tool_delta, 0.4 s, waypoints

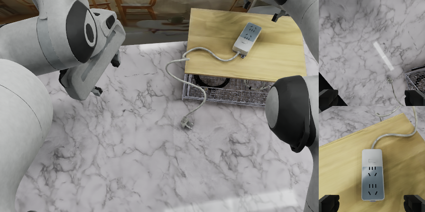R 291 677 648, -15 96 -22, -84 0 54, 76. L -126 639 404, 24 96 -11, 42 0 91, 76. Camera 960, 0 89 45, 100 0 0

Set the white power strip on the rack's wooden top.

done
